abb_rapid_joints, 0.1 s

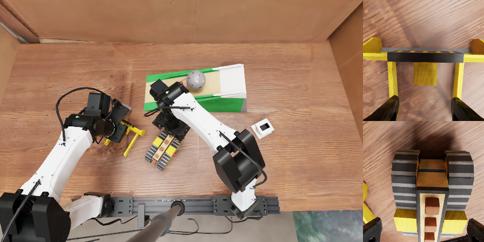R joints 39 114 94 -76 -15 71, 261 12 107, -19 16 -97, -55 -83 -3, 71. L joints -7 81 53 -48 4 22, 280 205 94, 23 -11 -97, -48 -88 -1, 45. Camera 53 -33 850, 33 0 -95, -1 -100 0
T_ROB_R: MoveAbsJ [38.8,113.9,94.3,-75.6,-15.0,71.3], vmax, fine, tool0;
T_ROB_R: g_MoveTo 70.6;
T_ROB_L: MoveAbsJ [-7.1,81.4,53.2,-48.1,4.4,21.6], vmax, fine, tool0;
T_ROB_L: g_MoveTo 45.2;

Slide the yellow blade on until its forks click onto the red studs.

T_ROB_R: MoveAbsJ [39.9,113.2,89.6,-72.1,-15.2,72.5], vmax, fine, tool0;
T_ROB_R: g_MoveTo 71.8;
T_ROB_L: g_MoveTo 45.6;
